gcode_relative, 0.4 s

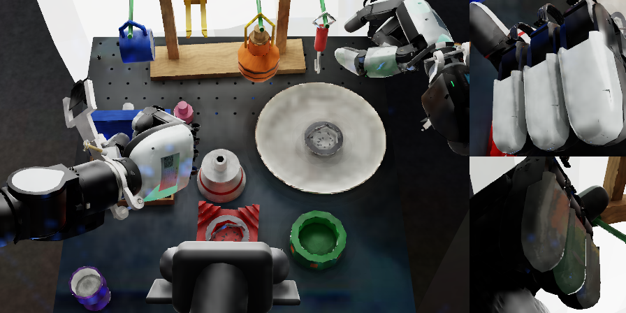R 589 -157 148, 28 93 -23, -96 29 -1, 36, tips 21 99 77, 25 41 84, 22 75 6, 41 72 -3, 58 70 -12. L 448 146 100, 46 30 -83, 28 -94 -18, 14, tips 28 -91 75, 30 -54 81, 13 -78 8, 31 -76 -3, 47 -74 -13. Camera 3 0 859, 48 1 -87, 0 -100 -1

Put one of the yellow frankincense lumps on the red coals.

T1 G91 G1 X0.0 Y0.0 Z0.0 A0.0 B0.0 C0.0 S42.4
T2 G91 G1 X-5.2 Y-5.2 Z-6.8 A-4.3 B4.4 C14.8 S26.5
T2 M100 (thumb) -0.2 -2.2 0.6
T2 M100 (index) 0.1 2.2 0.9
